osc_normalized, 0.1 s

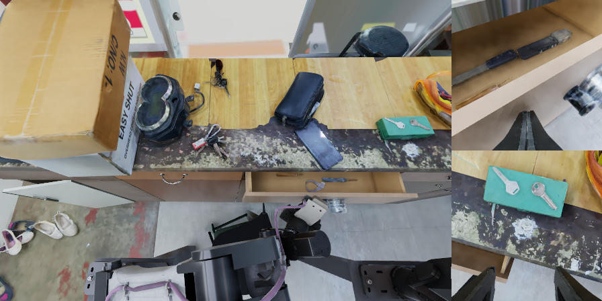R 344 -518 371, 34 11 -94, 27 -96 -2, 45. L 200 -162 133, 73 -52 -43, -57 -82 3, 0. Camera 110 90 797, 37 1 -93, 1 -100 -1

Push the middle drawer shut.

[0.004, 0.004, 0.000, -0.001, 0.003, 0.005, -0.03, 0.092, 0.007, 0.000, 0.001, 0.005, 0.006, 1.00]
